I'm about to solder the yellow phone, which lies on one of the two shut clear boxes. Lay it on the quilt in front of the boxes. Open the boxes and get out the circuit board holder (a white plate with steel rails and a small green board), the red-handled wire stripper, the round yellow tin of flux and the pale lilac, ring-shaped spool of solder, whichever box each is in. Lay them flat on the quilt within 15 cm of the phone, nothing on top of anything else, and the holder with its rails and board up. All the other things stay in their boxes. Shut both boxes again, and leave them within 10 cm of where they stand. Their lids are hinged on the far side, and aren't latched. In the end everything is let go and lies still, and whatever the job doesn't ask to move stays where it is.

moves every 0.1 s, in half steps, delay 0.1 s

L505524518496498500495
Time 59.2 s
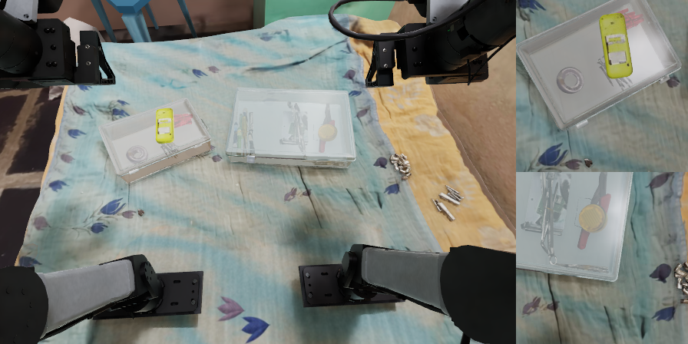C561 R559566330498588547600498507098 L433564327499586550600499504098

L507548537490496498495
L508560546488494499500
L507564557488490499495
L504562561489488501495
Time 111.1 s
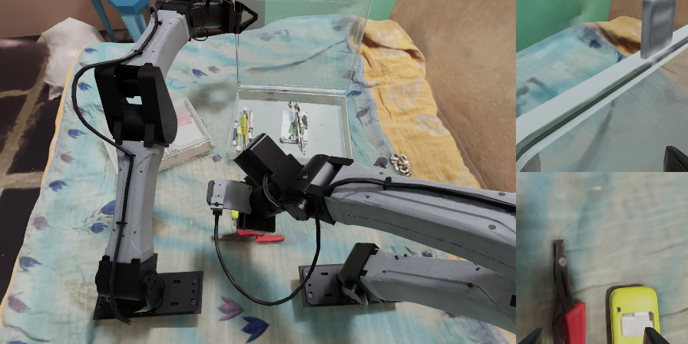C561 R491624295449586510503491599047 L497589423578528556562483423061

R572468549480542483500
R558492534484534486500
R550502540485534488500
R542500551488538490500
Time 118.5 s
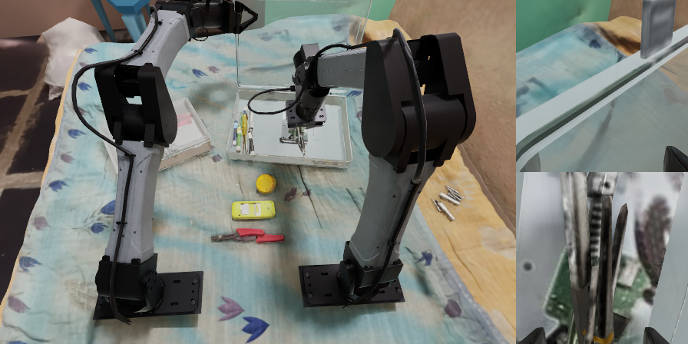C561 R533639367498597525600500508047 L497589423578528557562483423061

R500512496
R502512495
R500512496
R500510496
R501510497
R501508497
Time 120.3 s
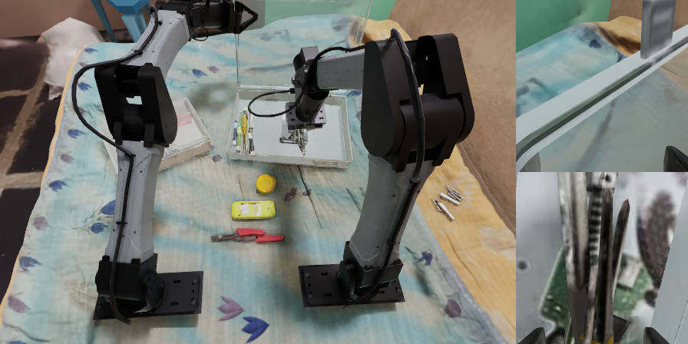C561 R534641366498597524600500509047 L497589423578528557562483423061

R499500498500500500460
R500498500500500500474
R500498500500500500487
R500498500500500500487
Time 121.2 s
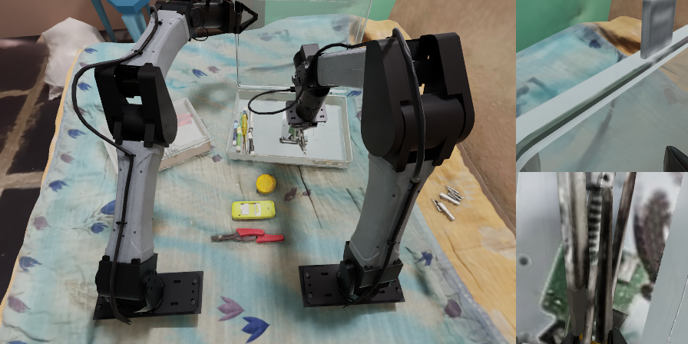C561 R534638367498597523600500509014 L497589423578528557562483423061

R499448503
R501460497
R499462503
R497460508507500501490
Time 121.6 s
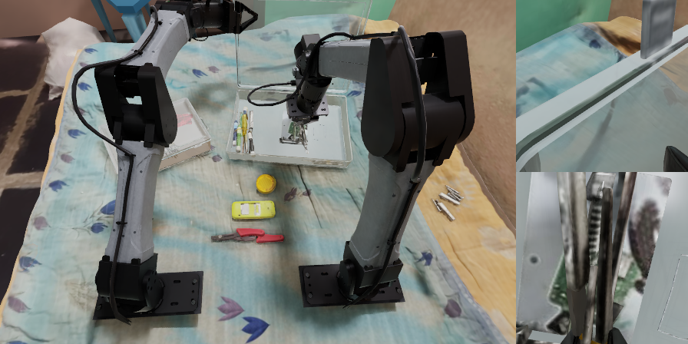C561 R534635367499598521600499509014 L497589423578528557562483423061

R498460510508500503490
R497460513510500502490
R497460513510500502490
R497460513510500502490
R497460513510500502490
R497460513510500502490
R497460513510500502490
R497460513510500502490
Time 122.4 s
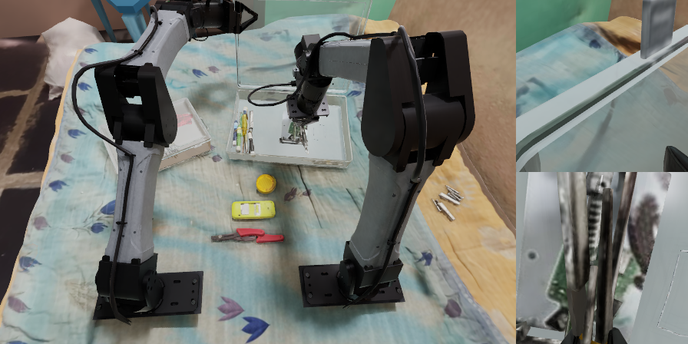C561 R534635366499598520600499509014 L497589423578528557562483423061

R497466511508500503490
R497480508
hold
R500506496
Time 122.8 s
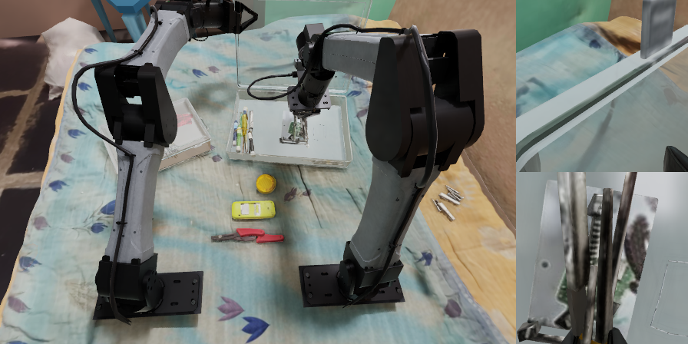C561 R534629368498597525600500509014 L497589423578528557562483423061

R500508496
R498508496
R499508498
R499506498
R499508498
R499506498
R499506498
R499506498
R469510500500496500490
R438512502503490501490
R426514504505488502490
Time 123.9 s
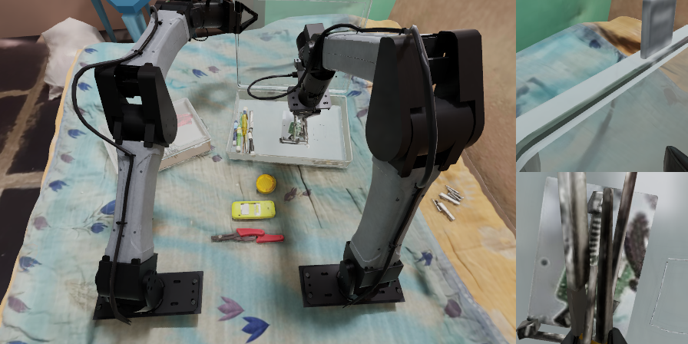C561 R533629368498597525600500509014 L497589423578528557562483423061

R407518507507486501490
R407524511508488503490
R420526514507492501490
R437546512505496502490
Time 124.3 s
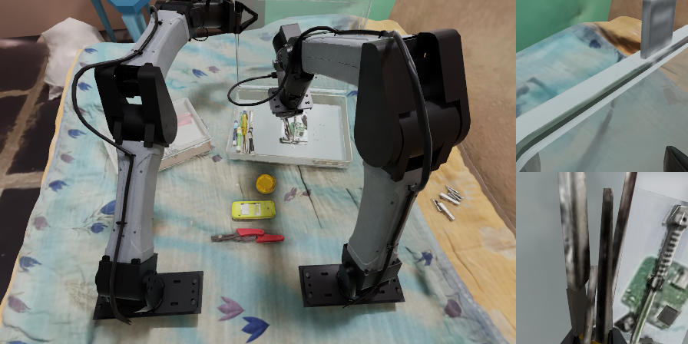C561 R519628367494596528598500520014 L497589423578528557562483423061

R454564510504498498490
R467570506
R479576499
R488576495
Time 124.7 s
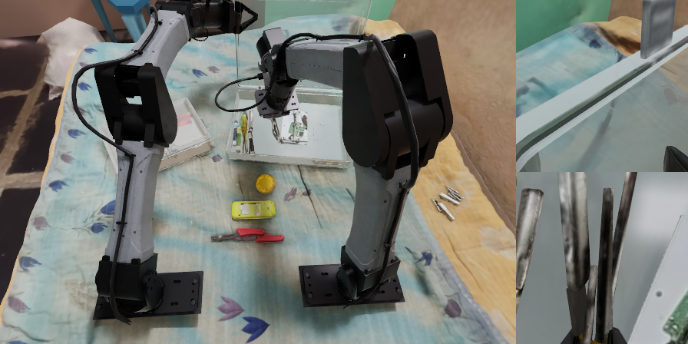C561 R512631369492595532597500523014 L497589423578528557562483423061

R495570494
R497566495
R495562494
R495556494
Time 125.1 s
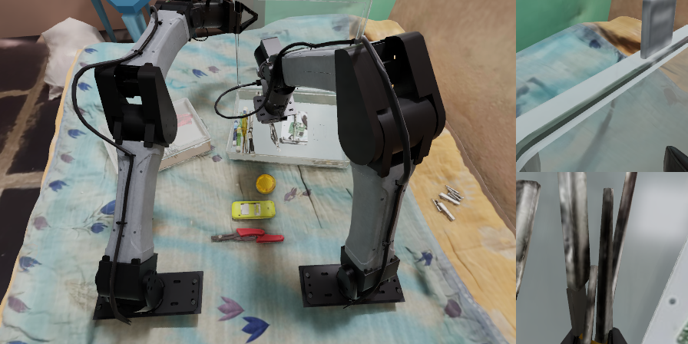C561 R512635369493595532597500523014 L497589423578528557562483423061

R496558493
R495560491
R496562488495502498490
R496558488495502498490
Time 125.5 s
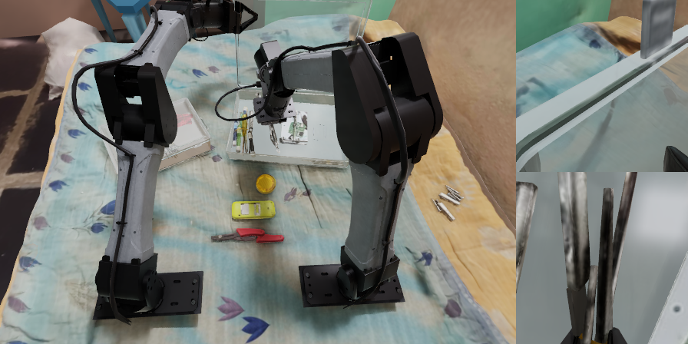C561 R511637370493594533597500523014 L497589423578528557562483423061

R496552488495502498490
R495546491495502498490
R495544491495502498490
R496546488495502498490
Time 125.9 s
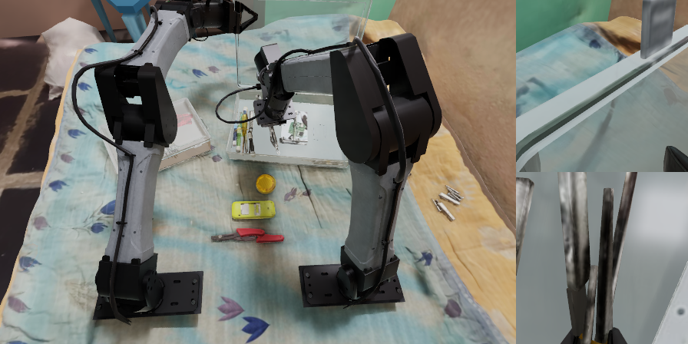C561 R512638369492594533597500523014 L497589423578528557562483423061

R496546488492502497490
R496546488492502497490
R496544488492502497490
R496542488492502497490
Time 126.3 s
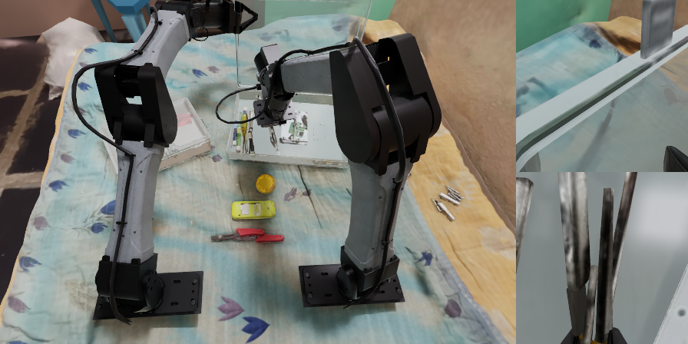C561 R512639369492594533597500523014 L497589423578528557562483423061

R496542488495502498490
R496542488495502498490
R496542488495502498490
R496542488492502497490
R496542488492502497490
R496538488494502496490
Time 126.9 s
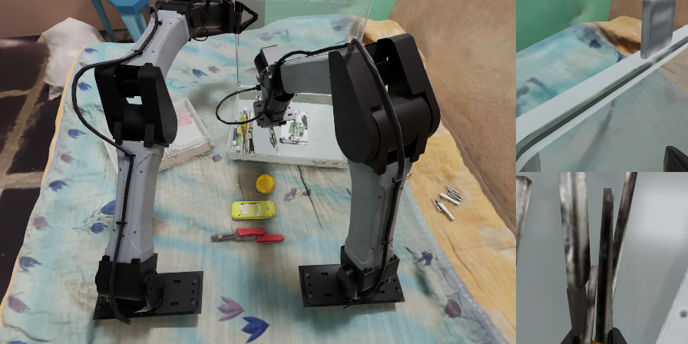C561 R512640369493594532597500523014 L497589423578528557562483423061

R497530490
R495526491
R498526492
R498526492
R498526492
R498526492
R498526492
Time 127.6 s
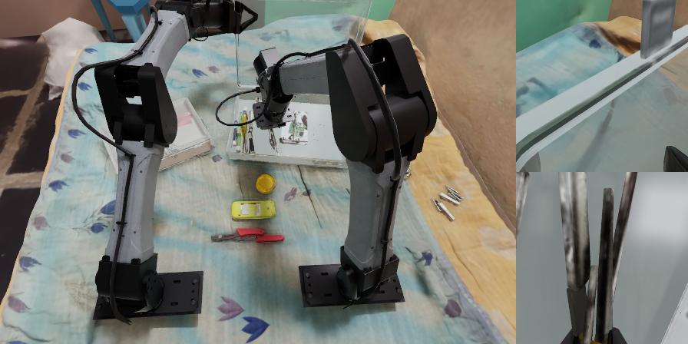C561 R511641369493595532597500523014 L497589423578528557562483423061

R498524492
R501518493
R501514493
R502512495 L505500497
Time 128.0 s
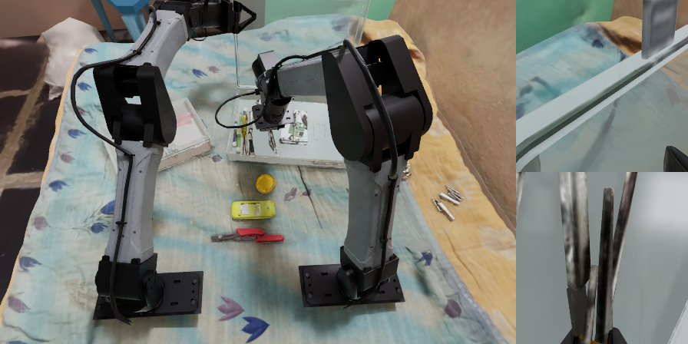C561 R511642369494595532598499522014 L496589423577528557563483424061

R500510496 L505500497
R501512493 L505500497
R501512493 L505500497
R499512494 L505500497
R501510493 L505500497
R501510493 L505500497
R499510494 L505500497
R501510493 L505500497
R501510493 L505498497
R499512494496500502525 L505498497
R499510494496500502525 L505498497
R499510494496500502520 L505498497
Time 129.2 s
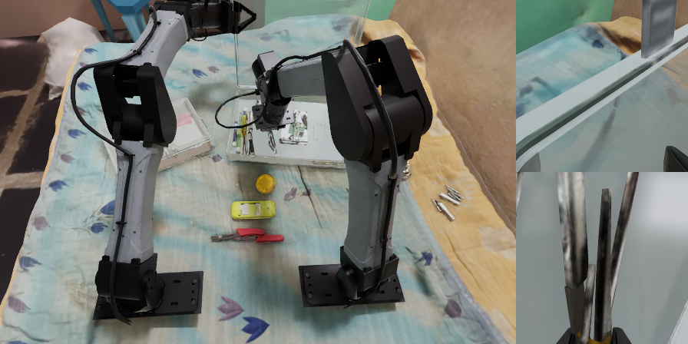C561 R511643369494595532598499522028 L496589423577528557562483424061

R499506494 L504498498
R499506494 L504498498
R499506494 L504498498
R500460491 L504498498
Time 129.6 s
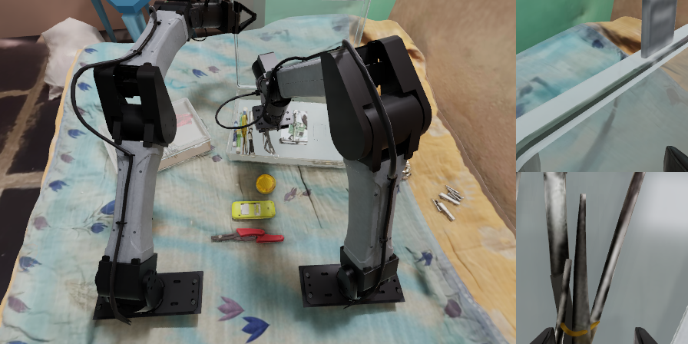C561 R511643369494595532598499521038 L497589423577528557562483424061

R501416488 L504498498
R517378489496506500500 L504498498
R529344496496514502500 L504498498
R556362500496524502500 L504498498
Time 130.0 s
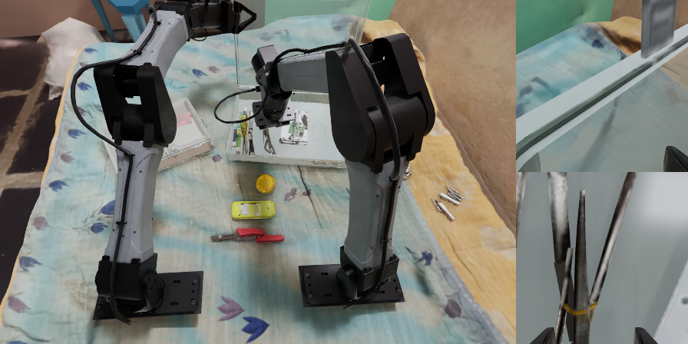C561 R511636368495595530598499520038 L497589423577528557562483424061

R575404493492530502500
R587450485486532498500
R566472480487524497500
R547470487492518497500
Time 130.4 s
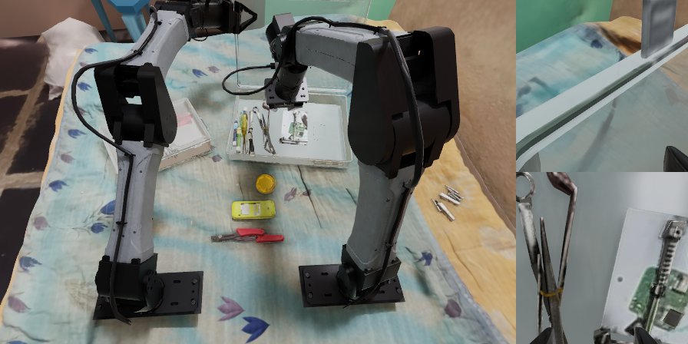C561 R520624370498596529600500507038 L497589423577528557562483424061

R539468493496516500500
R538466499496516502500
R538468501498514501500
R536470500498514501500
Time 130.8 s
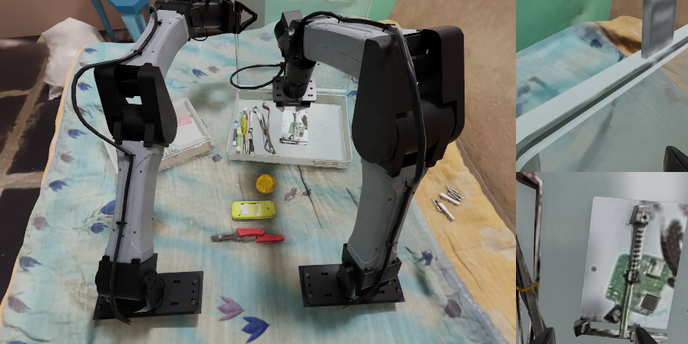C561 R525623370500597526600500499038 L497589423577528557562482424061

R530474498497512499500
R528474497497510499500
R529476499497510499500
R530480498497510499500
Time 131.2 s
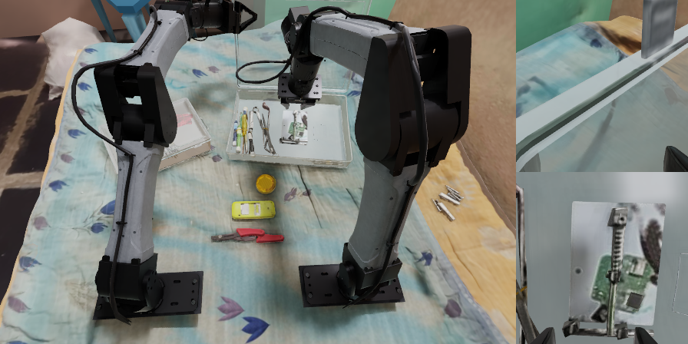C561 R528622370502597525600500494038 L497589423577528557562482424061

R525482496497508499500
R519484497497506499500
R513484495
R512484496
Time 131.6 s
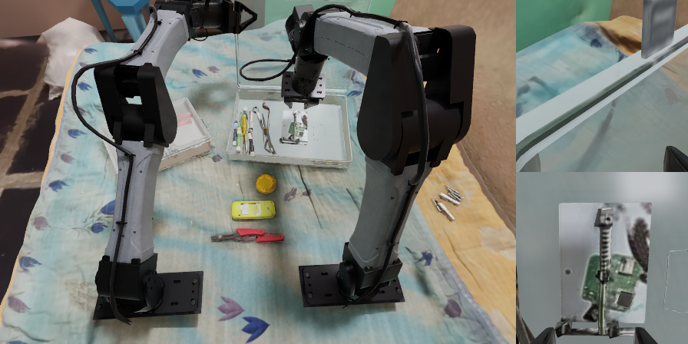C561 R530621370502597525600500491038 L497589423577528557562482424061

R512484496
R512484496
R512484496
R513486498
R513484498
R511488499
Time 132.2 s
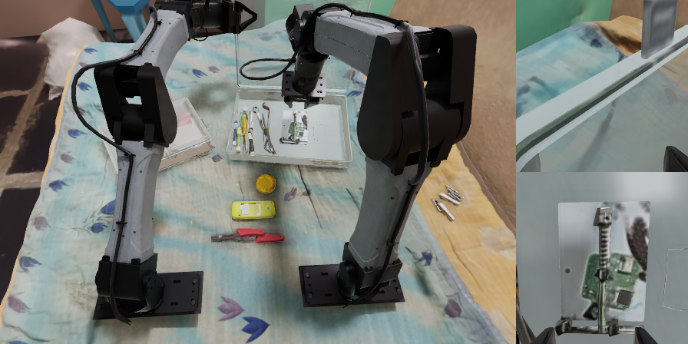C561 R530621370502597525600500491038 L497589423577528557562482424061

R510490497
R509492495
R507492496
R508490498
R508490498
R508490498
R508492498
R508492498
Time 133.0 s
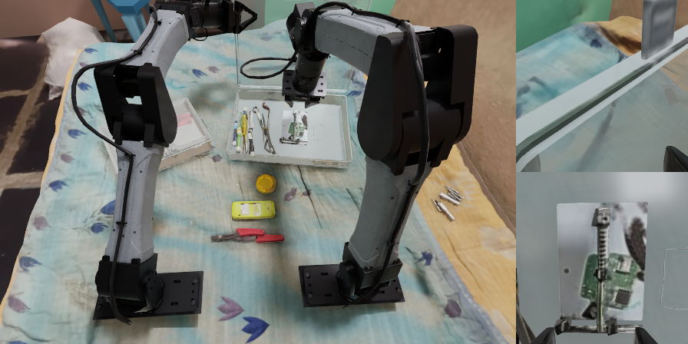C561 R530620370503597524600500491038 L497589423577528557562482424061

R508492498
R506492499
R506492499
R506492499
R506494499
R506494499
R506494499
R506494499
R506494499
R506494499
R504496498
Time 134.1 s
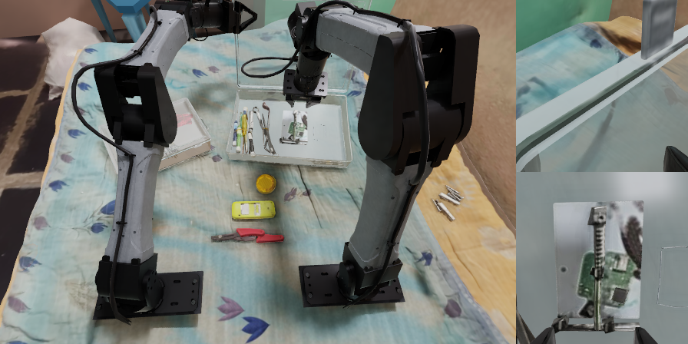C561 R531620370503597524599500490038 L497589423578528557562482424061

R501496497
R499496498
R499496498
R499496498
R499496498
R500496500
hold
R499496498
R500496500
R499526503
R500556504
R499584507
R499578507
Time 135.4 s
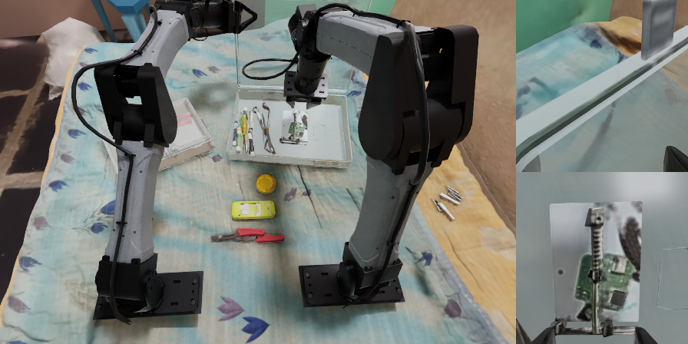C561 R532623370503597524599499490038 L497589423578528557562483424061

R499576512
R498566514
R499564512
R498560510
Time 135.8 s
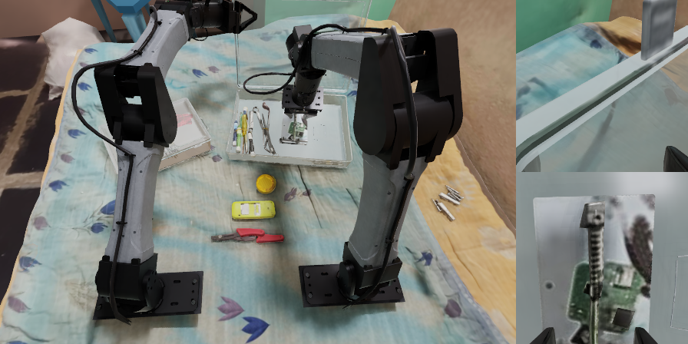C561 R532632371503597523599499490038 L497589423578528557562483424061

R499554507
R501546506
R500542504
R501540502
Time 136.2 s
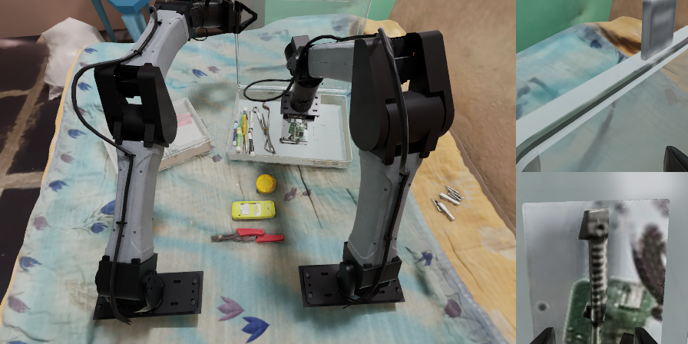C561 R531638372503597524599500489038 L497589423578528557562483424061

R500540500
R501540497
R501540497
R503534496
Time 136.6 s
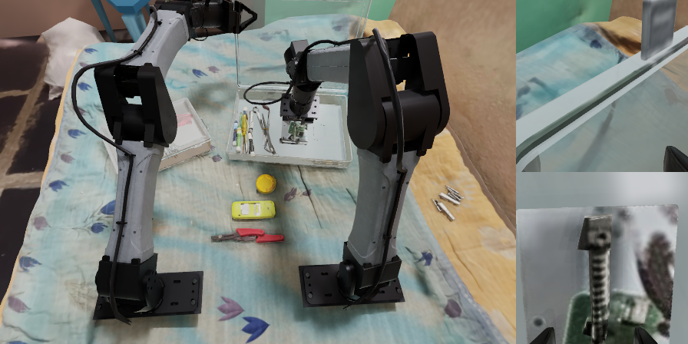C561 R531641373503597525599500489038 L497589423578528557562483424061

R502528495
R502524495
R501522493
R501522493
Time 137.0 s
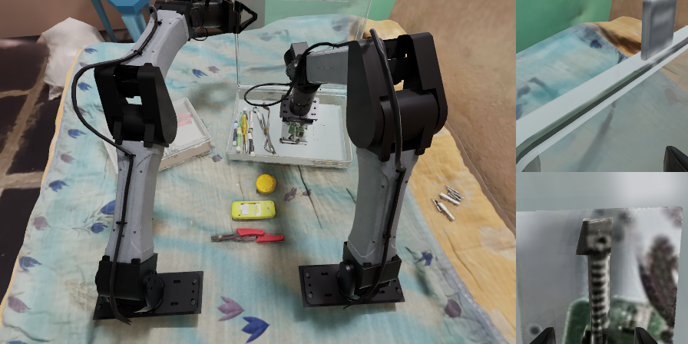C561 R531642373503597525599500489038 L497589423578528557562483424061

R501522493
R501522493
R501522493
R501522493
R501522493
R501522493
R501522493
R501520493
R502514495
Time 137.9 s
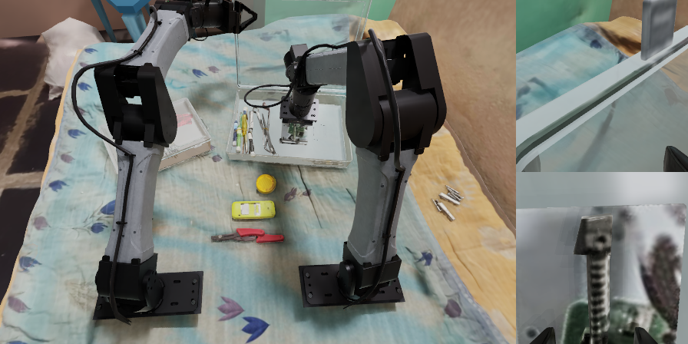C561 R532644372503597524599500489038 L497589423578528557562483424061

R499506498
R500502500
hold
R500502500500498500462
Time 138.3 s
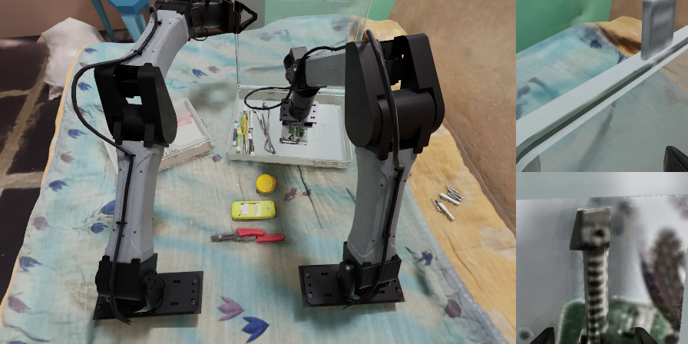C561 R532645372503597524599499489038 L497589423578528557562483424061

R500502500500498500462
R499502498500498500484
R501502497500498500487
R501502497500498500487
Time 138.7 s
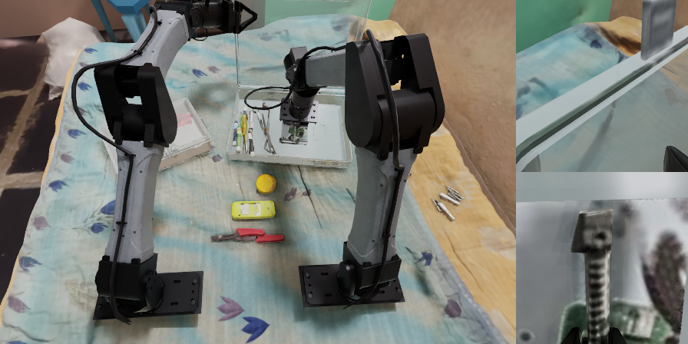C561 R532645372503597524599500489014 L497589423578528557562483424061

R501502497500498500487
R499454494
R500406491
R498370470
R494336458504496500490
R494354470512496501490
R493396456512496501490
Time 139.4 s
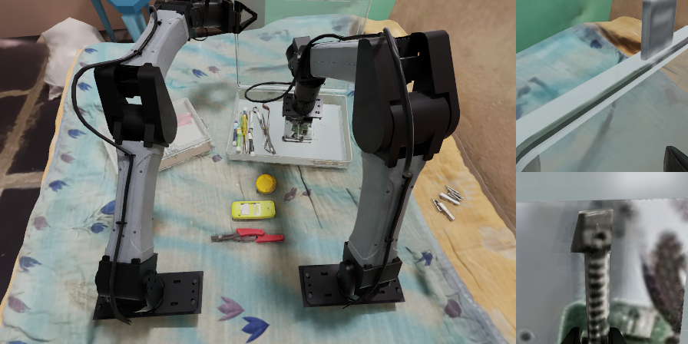C561 R533634367504598521599498489014 L497589423578528557562483424061

R490442436508492498490
R489468409504490498490
R489468434506492499490
R487456448513494500490
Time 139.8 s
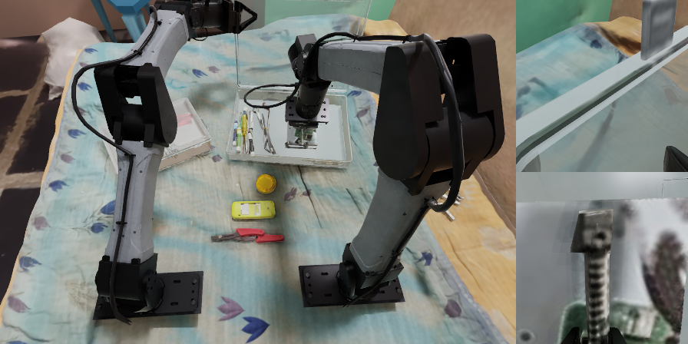C561 R533629355505598519600497492014 L497589423578528557562483424061

R487454453518494500490
R487460430518492500490
R489462447516494501490
R489464452516496501490
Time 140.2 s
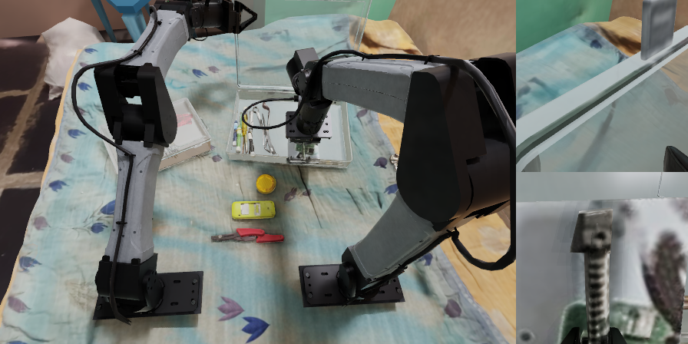C561 R532628343505598520600496497014 L497589423578528557562483424061

R489466452516496501490
R490470431516496501490
R492470448514498502490
R492474450514498502490
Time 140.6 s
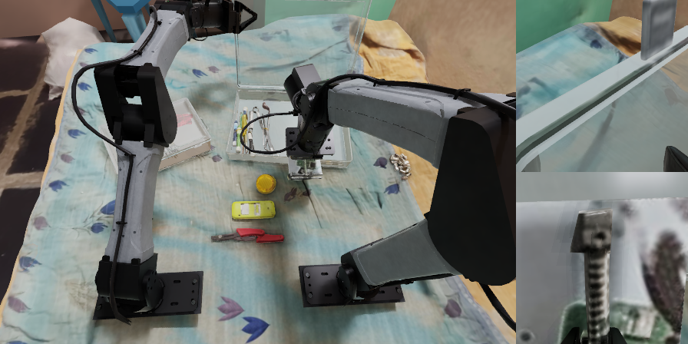C561 R531627332505597523600495501014 L497589423578528557562483424061

R492482445513498500490
R491490426512496501490
R492484445512500501490
R494504462510502502490
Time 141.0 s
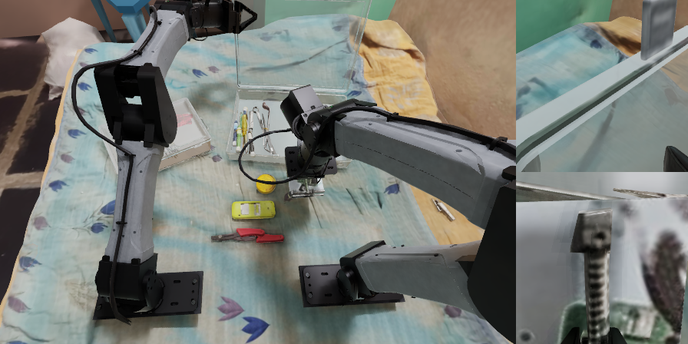C561 R531628320505597526600494505014 L497589423578528557562483424061

R497530468510504502490
R498552461509502500490
R494530479511502503490
R488520506517504507490
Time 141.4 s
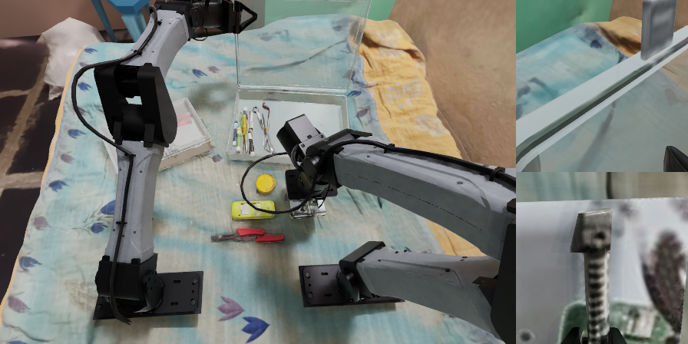C561 R532637311507597523599491507014 L497589423578528557562483424061

R483516524520506508490
R484524522517504507490
R487526518512504505490
R487520518512502505490
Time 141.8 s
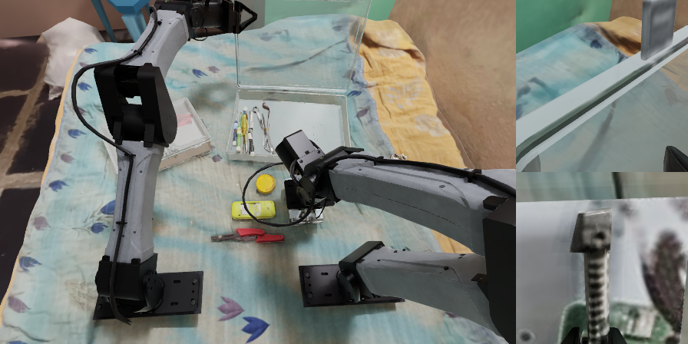C561 R532643310507597525599492506014 L497589423578528557562483424061

R486512521512502505490
R485506519512502505490
R487504518512502505490
R488504515511502503490
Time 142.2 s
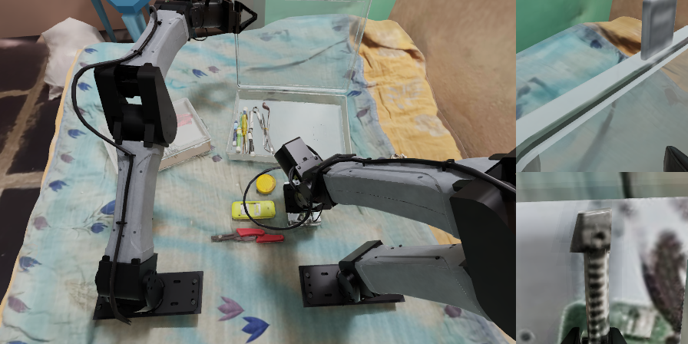C561 R531647310506596526600492506014 L497589423578528557562483424061

R489506514509502504490
R489506514509502504490
R491500513509502504490
R489494514508502503490
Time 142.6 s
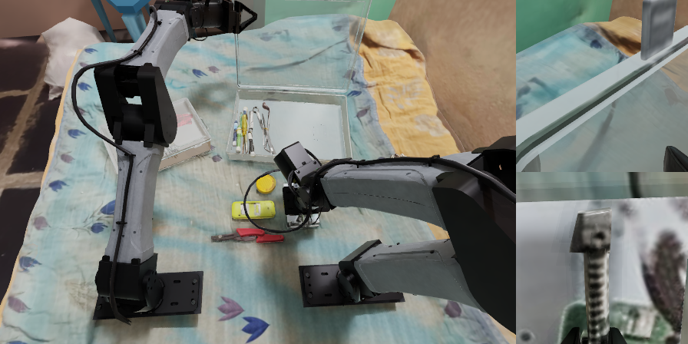C561 R531650310506596527600492506014 L497589423578528557562483424061

R489490514508502503490
R489490514508502503490
R491490513508502503490
R491490513508502503490
R491490513508502503490
R491490513508502503490
R491490513508502503490
R492490511506502504490
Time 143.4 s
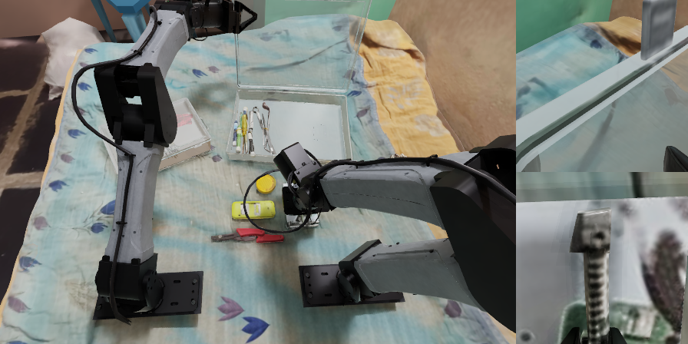C561 R531650310505596528600493506014 L497589423578528557562483424061

R495492507
R496494506
R498494505
R497494504
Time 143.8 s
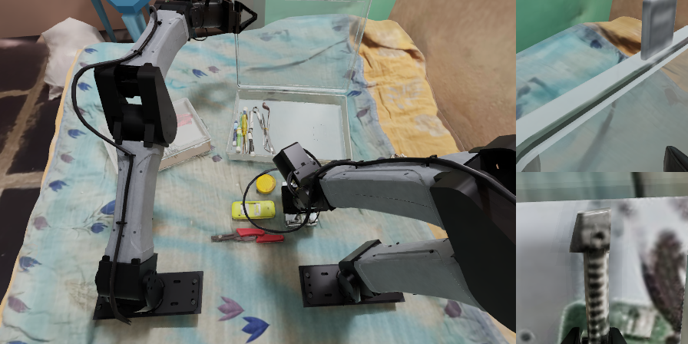C561 R530650311505595529600493505014 L497589423578528557562483424061

R497494504
R499494503
R499494503
R499494503
R499494503
R499494503
R499494503
R499494503
R499496503
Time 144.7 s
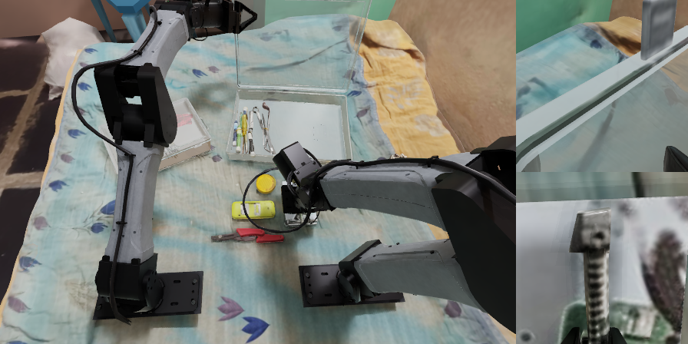C561 R530649311504595530600494505014 L497589423578528557562483424061

hold
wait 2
R500498500499500498516
R500498500499500498516
R500498500499500498514
